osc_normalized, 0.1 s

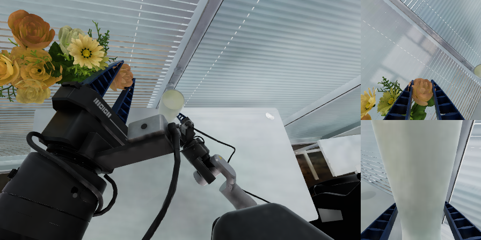R 528 -65 109, 86 50 -6, 50 -86 12, 73. L 367 156 577, 88 -47 -1, -31 -56 -76, 32. Camera 163 200 856, 39 -37 -84, -18 -93 32

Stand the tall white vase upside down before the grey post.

[0.000, -0.009, -0.003, 0.005, 0.006, -0.007, 0.36, 0.000, 0.000, 0.000, 0.000, 0.000, 0.000, 1.00]
